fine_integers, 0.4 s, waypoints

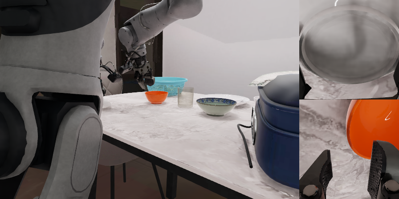R 503 -8 91, 30 -14 -94, 86 -40 33, 33. L 360 189 45, -1 0 -100, -100 -8 1, 81. Camera -469 -392 222, 92 35 -18, 36 -93 0
50268,-787,9076,24032,15294,2613,3346,35986,18887,4471,23097,-21251,-82,8050

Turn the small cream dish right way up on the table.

49334,-1143,10576,24888,15347,3281,3440,36697,17018,10471,22542,-20267,2118,5935
